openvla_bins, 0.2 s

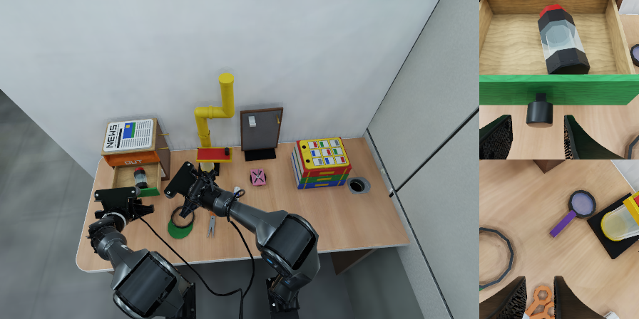R -139 108 878, -23 12 97, 56 -80 23, 23. L -341 139 872, -7 -19 98, 99 -10 5, 41. Camera 916, -2 -55 -83

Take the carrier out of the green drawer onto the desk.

128 128 128 128 128 128 59 128 127 124 128 128 128 107
